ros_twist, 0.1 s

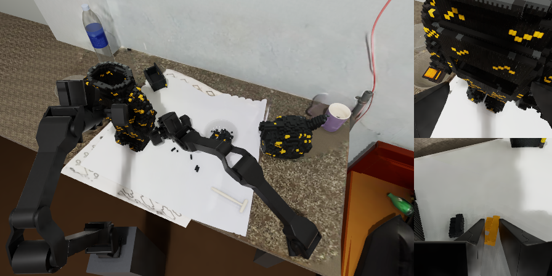R 501 178 16, 71 49 -51, 56 -83 -2, 12. L 355 316 290, 77 1 -64, 1 -100 -1, 86. Camera -133 -1 861, 56 -1 -83, -1 -100 1

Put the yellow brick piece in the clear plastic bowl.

right_twist: {linear: {x: 0.000, y: 0.000, z: 0.000}, angular: {x: 0.00, y: 0.00, z: 0.00}}
right_gripper: {position: 0.001}
left_twist: {linear: {x: 0.000, y: 0.000, z: 0.000}, angular: {x: 0.00, y: 0.00, z: 0.00}}
left_gripper: {position: 0.086}
